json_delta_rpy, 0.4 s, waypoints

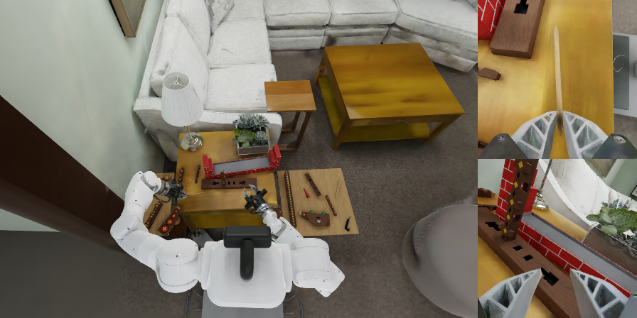R 454 -33 83, 84 47 -28, 55 -75 38, 37. L 425 328 54, 9 -48 -87, -99 -17 -1, 5. Camera -98 8 1389, 50 1 -87, 0 -100 -1

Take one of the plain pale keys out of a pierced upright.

{"right": {"position": {"x": 18.3, "y": 31.0, "z": 19.9}, "rotation": {"roll": -6.8, "pitch": 10.2, "yaw": 10.8}, "grip": 0.33}, "left": {"position": {"x": -12.3, "y": 8.9, "z": -30.7}, "rotation": {"roll": 0.0, "pitch": 1.1, "yaw": 0.5}, "grip": 0.00}}
